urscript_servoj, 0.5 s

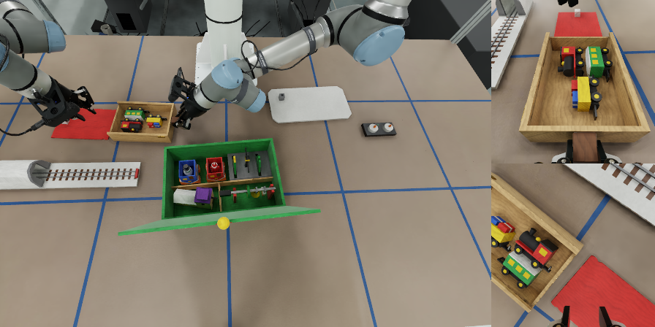R joints 47 -96 115 -82 132 14, 328 -465 97, -24 5 -97, 55 -82 -18, 38. L joints -18 -144 -62 -149 -110 5, 321 -185 37, -5 -64 -76, -100 7 0, 27. Camera 804 7 707, -41 7 -91, 6 100 5
servoj([0.8130, -1.6717, 1.9987, -1.4282, 2.3105, 0.2525]) # right
rq_move(146) # right
servoj([-0.3154, -2.5210, -1.0807, -2.6037, -1.9188, 0.0859]) # left
rq_move(176) # left

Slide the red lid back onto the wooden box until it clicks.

servoj([0.8306, -1.8097, 2.0012, -1.1812, 2.2793, 0.0844]) # right
rq_move(144) # right
rq_move(255) # left
